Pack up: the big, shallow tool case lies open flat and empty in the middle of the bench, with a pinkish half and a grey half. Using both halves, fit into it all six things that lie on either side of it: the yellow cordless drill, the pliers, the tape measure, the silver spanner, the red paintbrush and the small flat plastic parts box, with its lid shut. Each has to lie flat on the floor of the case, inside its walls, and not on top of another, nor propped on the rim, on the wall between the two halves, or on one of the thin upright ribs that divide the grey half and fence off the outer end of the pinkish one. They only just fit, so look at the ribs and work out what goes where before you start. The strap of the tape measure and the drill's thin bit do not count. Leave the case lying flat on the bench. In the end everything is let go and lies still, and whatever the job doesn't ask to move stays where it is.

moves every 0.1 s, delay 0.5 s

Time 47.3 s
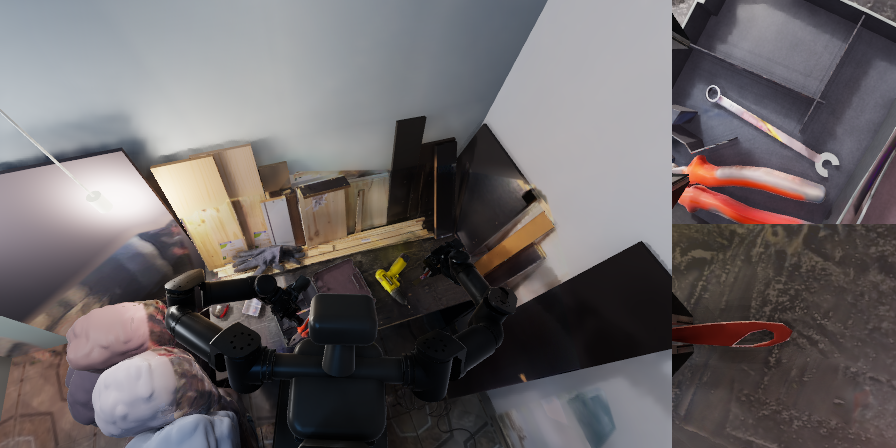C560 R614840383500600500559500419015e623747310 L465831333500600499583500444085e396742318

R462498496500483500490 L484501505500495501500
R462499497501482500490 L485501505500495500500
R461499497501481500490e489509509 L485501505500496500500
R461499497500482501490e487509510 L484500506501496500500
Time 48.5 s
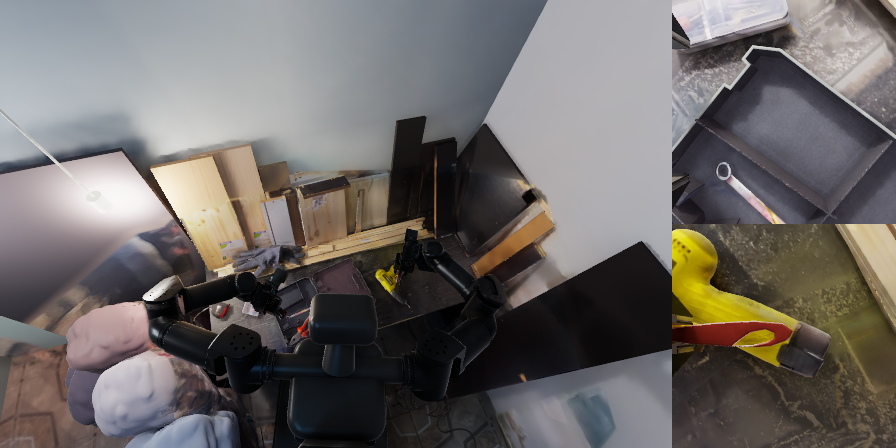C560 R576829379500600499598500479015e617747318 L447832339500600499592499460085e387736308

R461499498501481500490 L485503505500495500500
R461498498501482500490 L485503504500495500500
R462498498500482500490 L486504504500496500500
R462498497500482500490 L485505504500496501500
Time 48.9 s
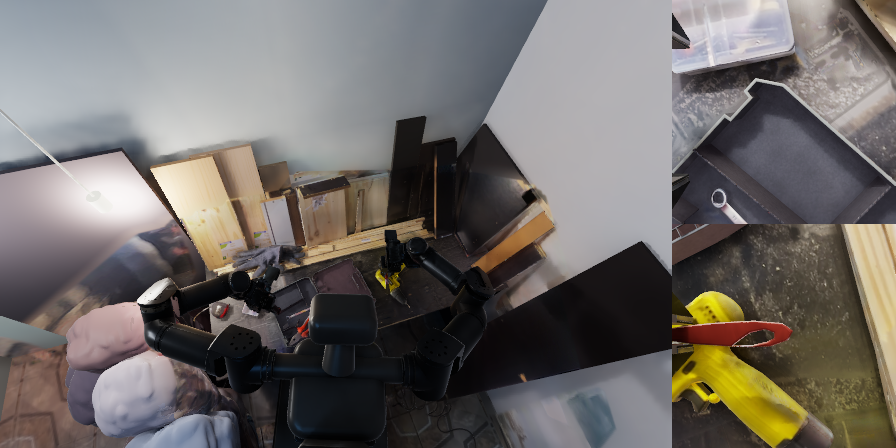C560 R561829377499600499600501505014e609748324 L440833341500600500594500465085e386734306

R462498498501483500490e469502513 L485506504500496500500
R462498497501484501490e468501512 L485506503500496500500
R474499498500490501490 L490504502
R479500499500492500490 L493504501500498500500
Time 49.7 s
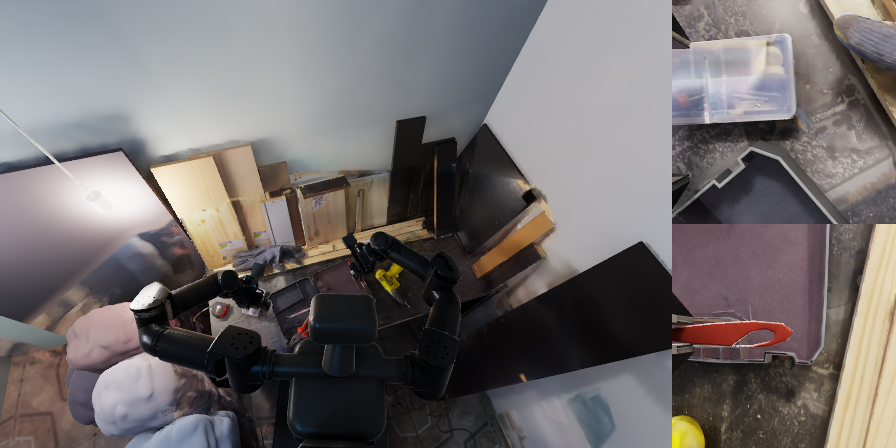C560 R534829374499600499587502549014e589749335 L429836345500600500597500475085e384732303

R492507500501495500490e491491506 L496504500
R491507499500495500490e491489507 L496504499499499500500
R496504503501496498490 L498503498
R495503502501497499490 L498503498
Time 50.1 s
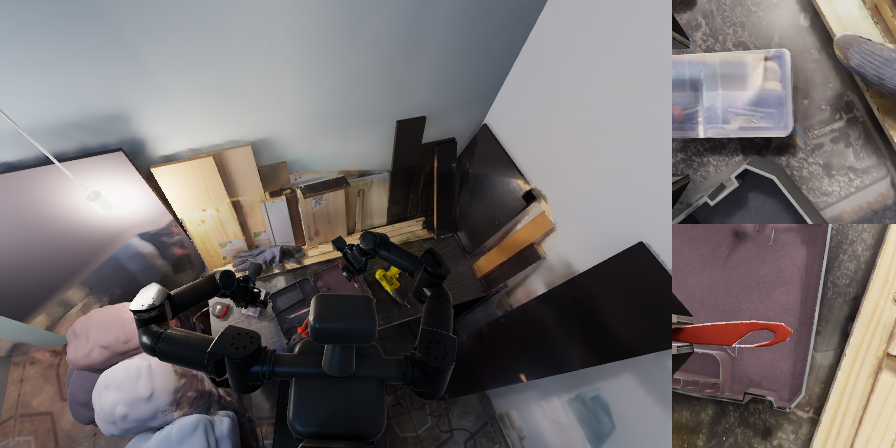C560 R528830374499600499582501558014e583749337 L427837346500600501598500478085e384732302

R494503501 L499503498499499500500
R495503500500497500490 L498503499
R495504500500497500490 L498503499
R496503500501497500490e496492504 L499503499
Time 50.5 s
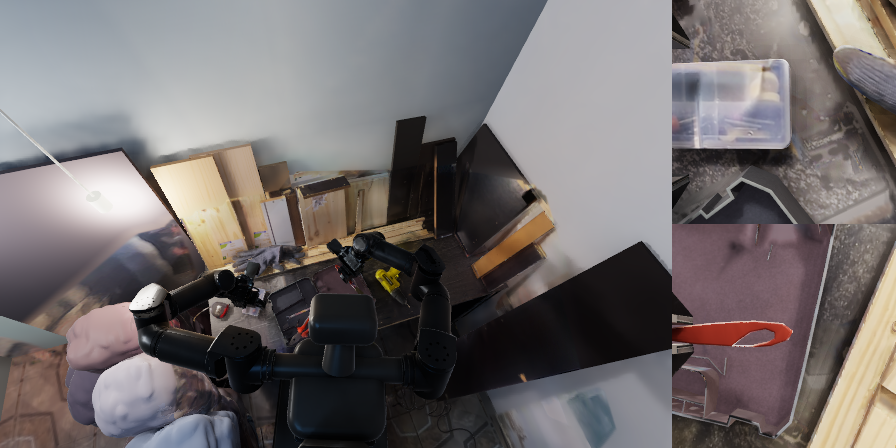C560 R524833373499600499578501563014e579747339 L425838347500600501598500479085e384732302

R497501500e498492504 L500503498
R500499502 L500502497
R500498502 L500502498
L500501498
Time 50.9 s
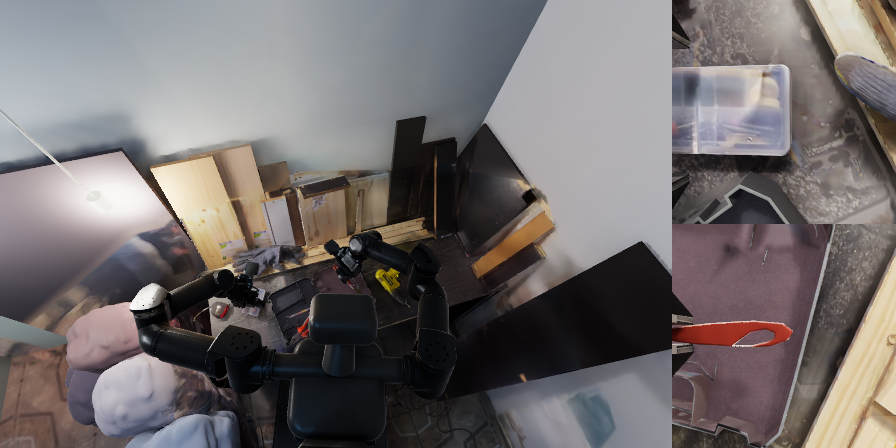C560 R523835373499600499576501565014e577746340 L425838347500600500598500480085e384732302

L500501498
L501501498
hold
hold
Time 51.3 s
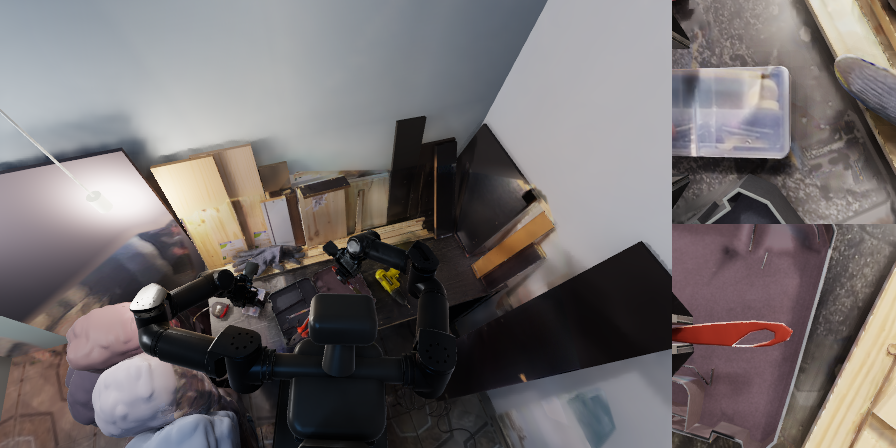C560 R522835373499600499575501566014e576745340 L424839347500600500598500480085e384732302

hold
hold
R499503500 L501501501
R499505500 L501502503
R499506500 L500503504
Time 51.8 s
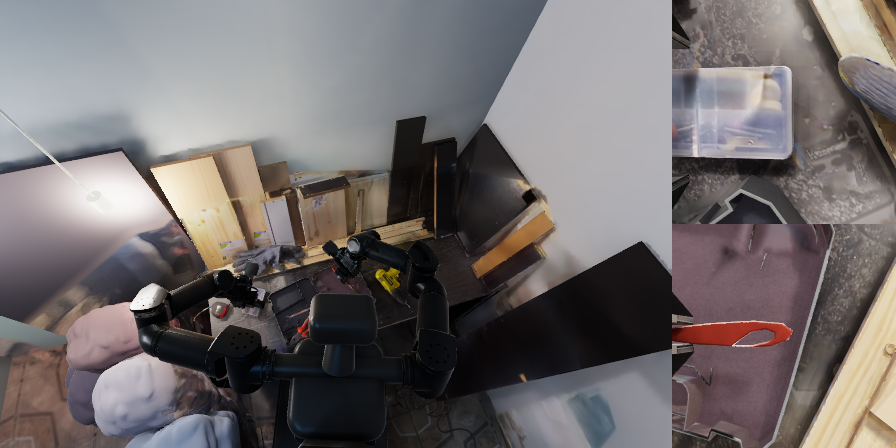C560 R522835373499600499575501567014e576745341 L424839346500600500598500480085e384732302

R499507499 L500503504
R499508499 L500503503
R499508498 L500503503
R500508498 L499504503
R500508498 L499504503
R500507498 L499504503
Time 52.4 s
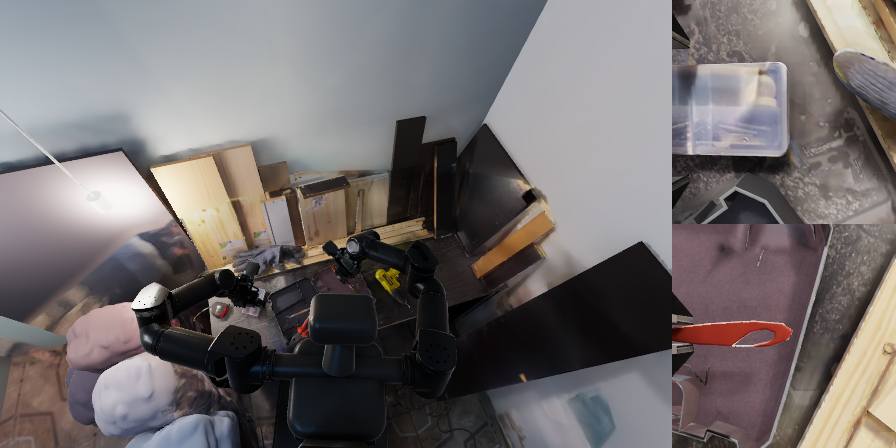C560 R522836374499600500575501567014e576745340 L425840347500600500598500480085e385733303

R499507498 L500504502
R499508499e495499501 L500504502
R499508498 L499504501
R501506500 L499505501
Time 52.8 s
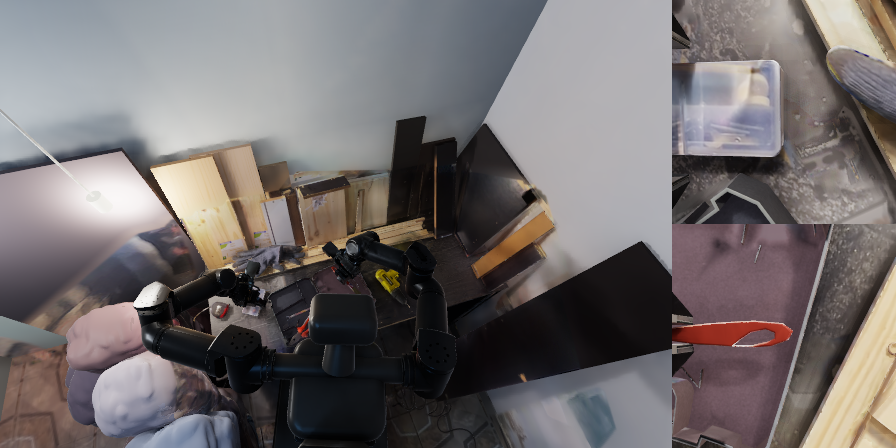C560 R522839374499600500575501567014e575746340 L425841348500600500598500480085e385734304

R500505500 L499506501
R500504500 L499504501
R499503499 L499502500
R499503499
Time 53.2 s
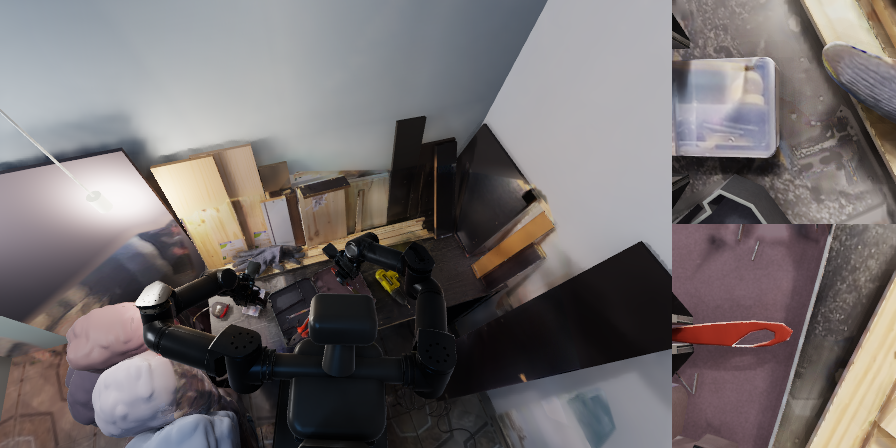C560 R522842373499600499575501567014e574746340 L426842349500600500598500480085e386735305

R499504499
R500504498
R500503498
R500503499
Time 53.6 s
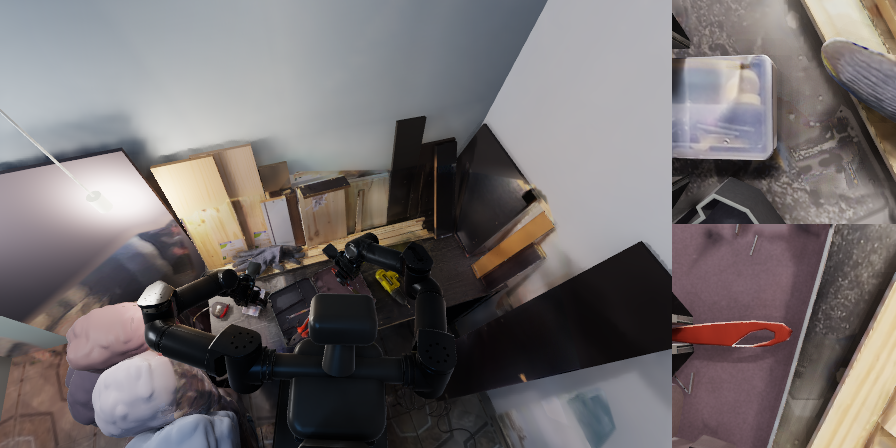C560 R522843374499600500575501567014e573746340 L426844349500600500598500480085e386735306

R500503499
R500502499
R499502498
hold
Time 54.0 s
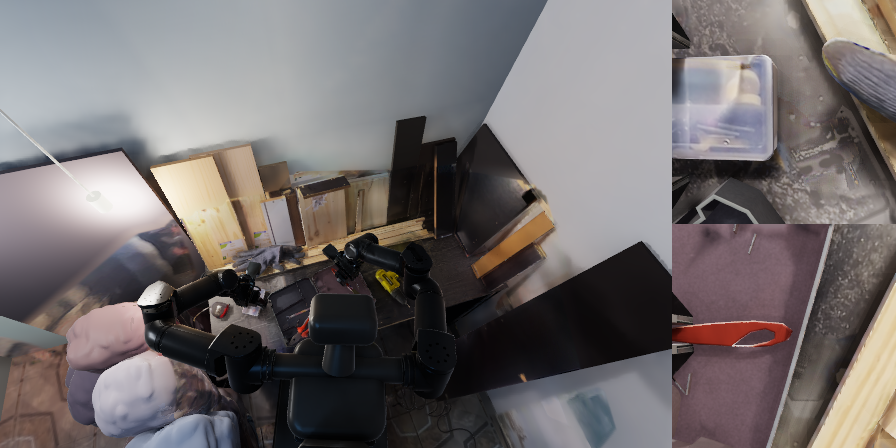C560 R522843374499600500575501567014e573747340 L425844349500600500598500480085e386735306

hold
hold
hold
R500500500500501500514 L500500500500499500468
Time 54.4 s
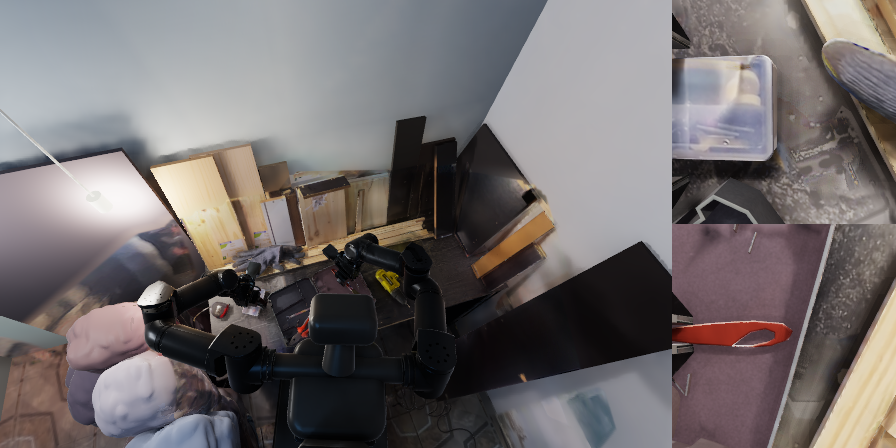C560 R522844373499600500575501567014e573747340 L425844349500600500598500480085e386735306

R500500500500501500507 L500500500500499500468
R500500500500500500505 L499500500500500500477
L500501499500500500486
L500500500500500500486
L500500500500500500486
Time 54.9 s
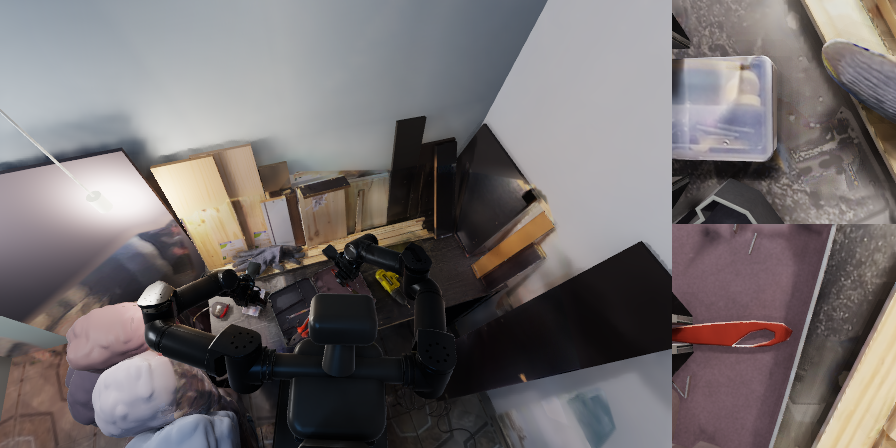C560 R522844373499600500575501566015e573747340 L425844349500600500598500480081e386735306

R500489500 L500496499
R500479500 L500491499
R502471503500504500500 L501483500
R504469504500508500500 L502478503
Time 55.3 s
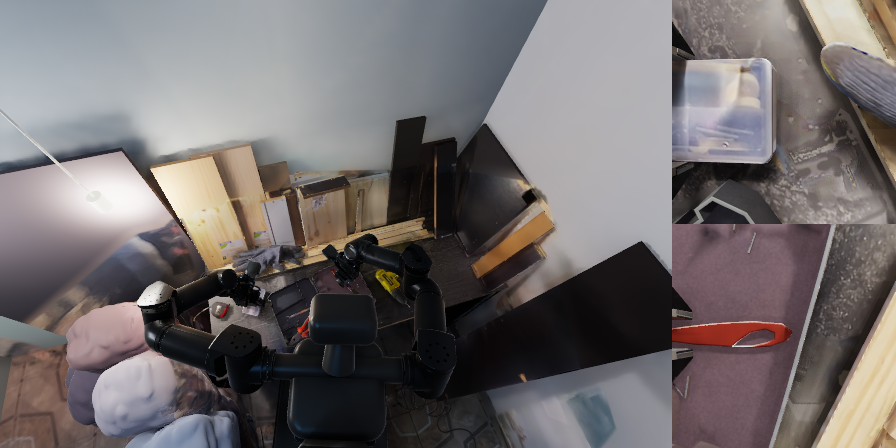C560 R522844373499600500575501566021e573747340 L425844349500600500598500481068e386735305

R512475505501514500500 L501477504
R518482505501518500500 L501477504501502500490
R524491503500520500500 L505479504501506500490
R524495502500520501500 L510481505501510500490
R524498501499519501500 L514486506501511500490
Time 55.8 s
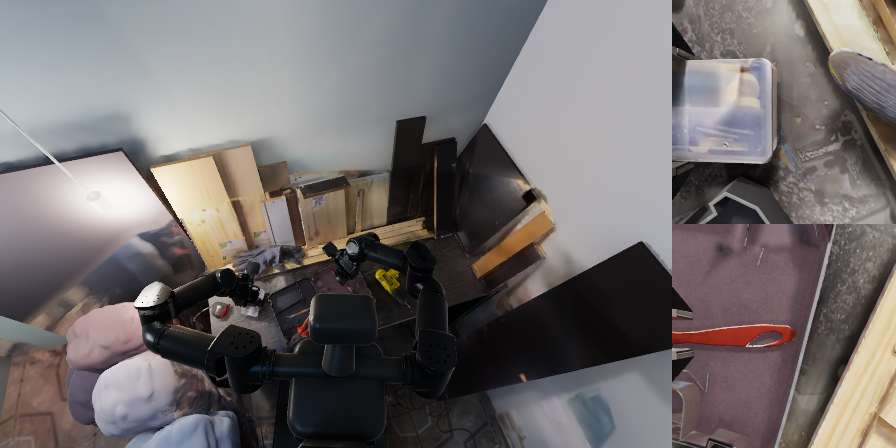C560 R522835373500600499578501562021e578745340 L425839348500600499598500481068e385733304

R523499501499519500500 L517489507501511499490
R522500501500520500500 L518492506501512499490
R522501500500520500500e525509484 L518493506501512500490
R522501499499519500500 L518494506501512500490
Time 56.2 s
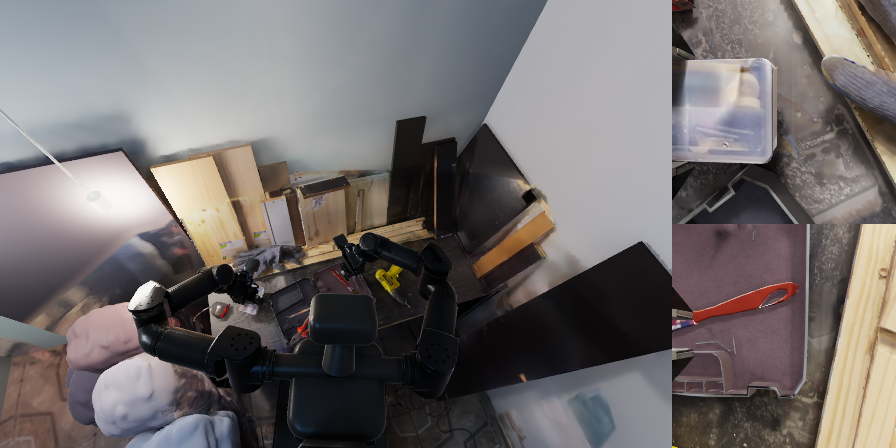C560 R530829375500600500592500539021e588745337 L426832348499600499597500474068e384731304

R521501499499519501500 L518495506501512499490
R521501500500520500500 L518496505501511499490
R522501500500520500500 L517497505501511500490
R520501500499519501500 L517497505500512500490
